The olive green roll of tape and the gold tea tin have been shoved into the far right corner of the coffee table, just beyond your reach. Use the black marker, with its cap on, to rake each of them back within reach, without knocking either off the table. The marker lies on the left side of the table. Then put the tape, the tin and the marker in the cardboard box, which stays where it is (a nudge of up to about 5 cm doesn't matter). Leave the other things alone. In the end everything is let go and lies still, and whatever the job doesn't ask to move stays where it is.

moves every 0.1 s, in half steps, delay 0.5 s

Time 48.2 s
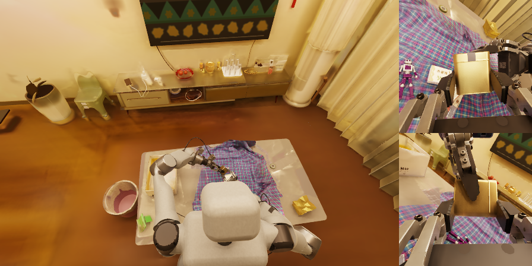C552 R535811405446512583570452553052e627765277 L538813404584551481519440422047e444712360

R523504484501500502507 L466478511
R540516477497502500500 L443478520501492509490
R549520476496504501500 L432486521500486514490
R554516486492510503500 L428492519499482516490
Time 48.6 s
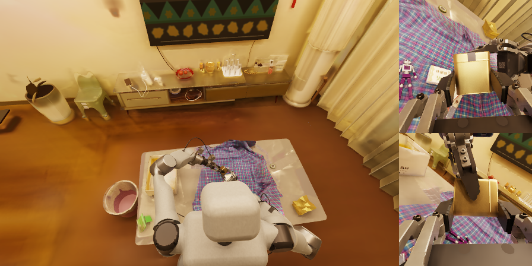C552 R535812406446513583570452553062e627765277 L538813403584551480518440422047e444712360

R555518498489514505500 L428498519499480516490
R553514506487516506500 L427502517498480518490
R556514510486518508500 L427502517498480518490
R554512511486520508500 L429500518498480518490
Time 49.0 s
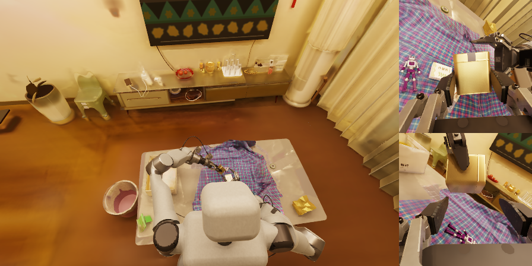C552 R541813403446513583570452553076e630763275 L531809405583553483522440423047e439707359

R552512512485520506500 L427500517498478518490
R551510510485518506500 L427500517498478518490e457466474
R552508512487518506500e497500482 L427500517499478520490
R554512511486520508500e495502482 L431500519498478518490
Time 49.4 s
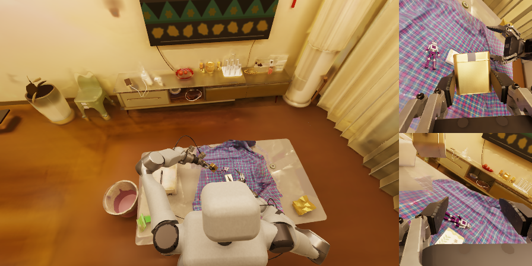C552 R552816403455518587577459548076e632760272 L517809408578562493540442428047e430698355

R551514510484522509500 L429498518498478518490
R552510512486520508500 L423502520499478520490
R550510512486520508500 L425500518499478520490
R552512512486520508500 L427500517498478521490
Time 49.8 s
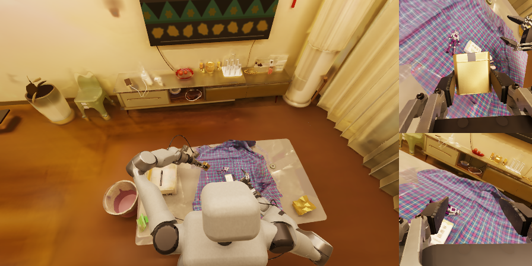C552 R564819407467525591586468540076e633758270 L502810412569572503558448437047e422691351

R550510512486520508500 L427500517497478520490
R552510512486520508500 L426500520498478518490
R551510513486520508500 L423500520499476520490
R554510514486522508500 L422500518499478520490
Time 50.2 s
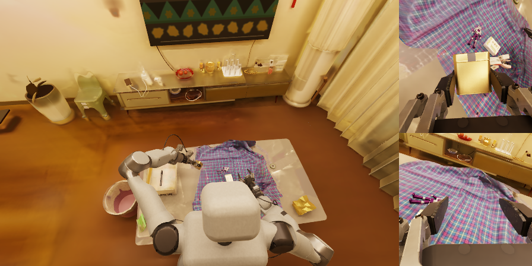C552 R576822410479534592592476530076e633759268 L488810415557581512573456449047e417685347

R550506516486522508500 L425500518498478518490
R550506516486520508500 L423502520498478521490
R551506518487520509500 L422500518498478521490e514478502
R554508518486520508500e482518510 L423498520499478520490
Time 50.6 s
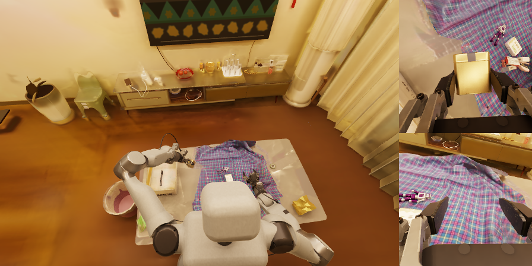C552 R588826412491543590597484518076e632759267 L474811419543588519586466463047e414680344

R555510515486520508500 L420500522499480520490
R556508517487522506500 L422502521498480518490
R556510517487522506500 L422504521498480518490
R551510518487520509500 L423512520500482517490
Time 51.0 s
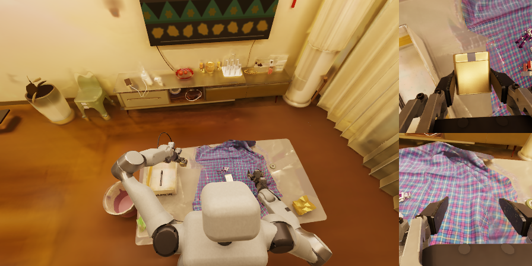C552 R599828415502553585599491504076e631761269 L460811421528593522595477478047e414677343

R556510517486520508500 L424522517499484516490
R558508516487520506500 L431538509499488513490
R553510516487520506500e507496541 L437548508500490510490
R553514516487518506500e515488546 L448558502499494506490
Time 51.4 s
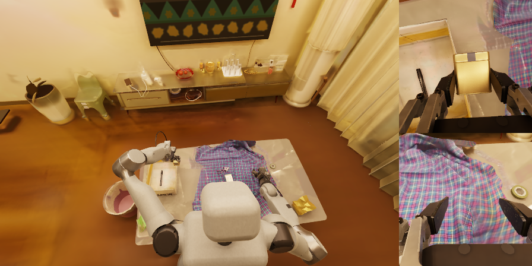C552 R611831418511562577599495489076e627765272 L445812424512596524599489493047e416675344

R553514519488514504500 L455564502
R551520518489514505500 L464568501
R550522519489514505500 L468570500
R551524520491514504500e513482550 L476572500
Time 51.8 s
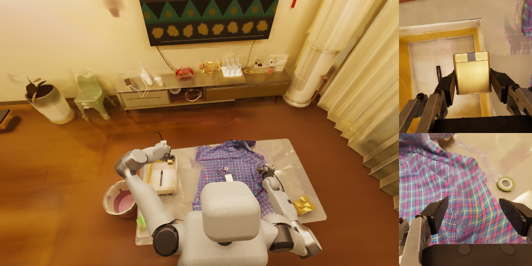C552 R622834420518571568597499475076e625767278 L433817427502597524600498502047e417678346

R545522522493512505500e522474548 L481566501
R532516511494506499500 L487542502
R523516508496504501500 L491534504
R519516509495504503500 L491532509
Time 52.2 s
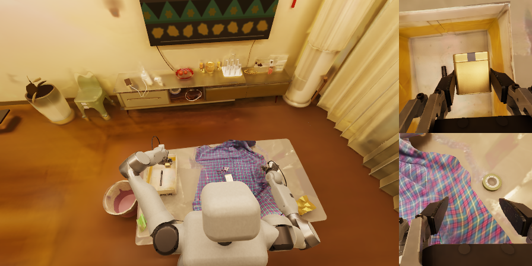C552 R634838424523578559593500463076e626765287 L426831427500597523600499504047e418689348

R519514509497504502500e514480527 L494534502
R513512508497502502500e519476523 L492526503
R514510502 L493518505
R507506503 L493514505
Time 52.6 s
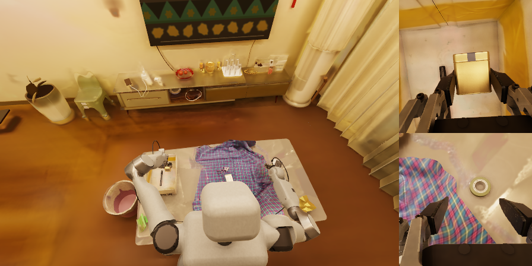C552 R642842428525580554590500457076e628763295 L424841427500597523600499504047e420698350

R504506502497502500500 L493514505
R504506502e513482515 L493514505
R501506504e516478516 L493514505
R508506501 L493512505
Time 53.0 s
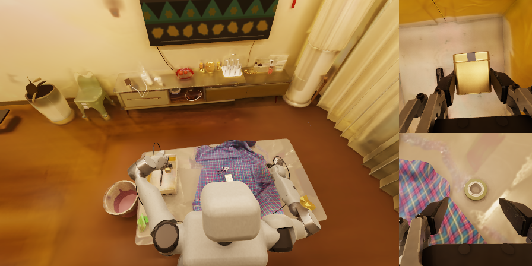C552 R645844429525581552589501455076e630760299 L424847426500597523600499504047e422702351

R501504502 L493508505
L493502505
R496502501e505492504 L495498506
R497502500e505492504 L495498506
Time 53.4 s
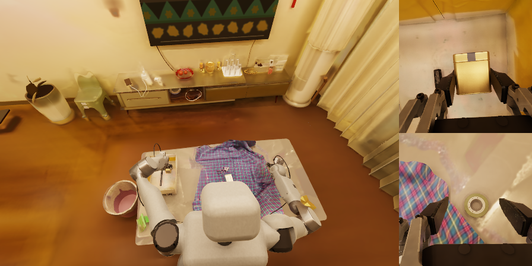C552 R646845430526582551589501454076e630759301 L424850427500597523600499504047e422705352

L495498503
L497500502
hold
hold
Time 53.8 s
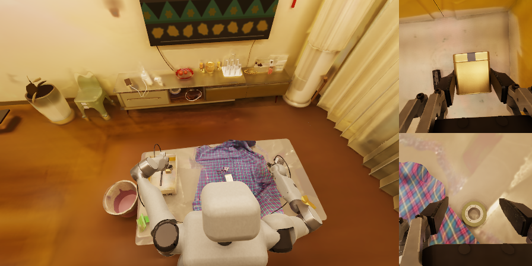C552 R647845430526582551589500454076e631757302 L424852427500597523600499504047e423706352

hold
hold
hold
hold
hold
